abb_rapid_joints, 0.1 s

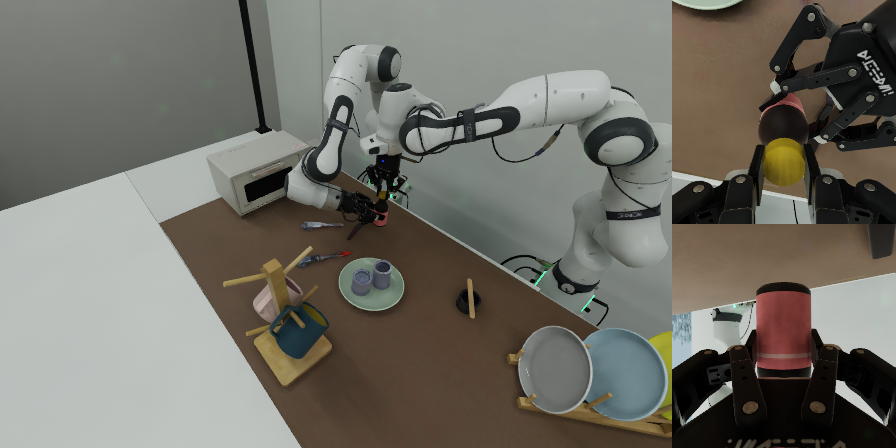R joints -6 17 18 -122 40 87 34, 328 -147 106, -74 54 -41, -59 -81 1, 50. L joints -44 16 -24 -94 7 110 -79, 326 -145 186, -1 -2 -100, 24 -97 2, 31. Camera 993 370 787, -49 -56 -66, -75 66 0
T_ROB_R: MoveAbsJ [-5.8,16.6,18.0,-121.7,40.1,86.5,33.6], vmax, fine, tool0;
T_ROB_R: g_MoveTo 49.7;
T_ROB_L: MoveAbsJ [-43.6,16.2,-23.7,-93.8,7.0,110.1,-78.7], vmax, fine, tool0;
T_ROB_L: g_MoveTo 30.6;

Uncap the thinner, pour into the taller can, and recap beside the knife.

T_ROB_R: g_MoveTo 9.8;
T_ROB_L: MoveAbsJ [-45.0,16.0,-22.3,-93.3,7.0,109.2,-91.8], vmax, fine, tool0;
T_ROB_L: g_MoveTo 0.0;
